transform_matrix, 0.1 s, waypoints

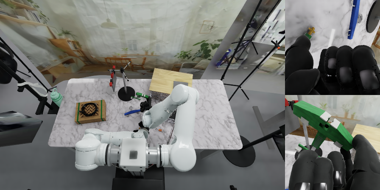R 464 -75 261, 93 -36 11, -29 -50 82, 15, tips 6 -130 191, 20 -144 183, 11 -119 113, 15 -111 103, 21 -115 96. L 302 -27 55, 19 39 -90, 90 -43 0, 35, tips -33 134 202, -24 168 202, -11 118 119, -7 115 105, 2 117 92. Camera -141 -50 1289, 52 2 -85, 2 -100 -1
right matrix: 0.238 -0.287 0.928 0.464 0.792 -0.495 -0.356 -0.075 0.562 0.820 0.109 0.261; gripper: 0.015; thumb: 0.006 -0.130 0.191; index: 0.020 -0.144 0.183; middle: 0.011 -0.119 0.113; ring: 0.015 -0.111 0.103; little: 0.021 -0.115 0.096
left matrix: 0.388 0.903 0.187 0.302 0.814 -0.431 0.390 -0.027 0.433 0.001 -0.902 0.055; gripper: 0.035; thumb: -0.033 0.134 0.202; index: -0.024 0.168 0.202; middle: -0.011 0.118 0.119; ring: -0.007 0.115 0.105; little: 0.002 0.117 0.092

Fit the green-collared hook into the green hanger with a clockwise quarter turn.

right matrix: 0.243 -0.283 0.928 0.466 0.793 -0.493 -0.357 -0.074 0.559 0.823 0.104 0.259; gripper: 0.000; index: 0.020 -0.145 0.184
left matrix: 0.387 0.903 0.184 0.300 0.815 -0.429 0.390 -0.031 0.431 -0.001 -0.902 0.052; gripper: 0.034
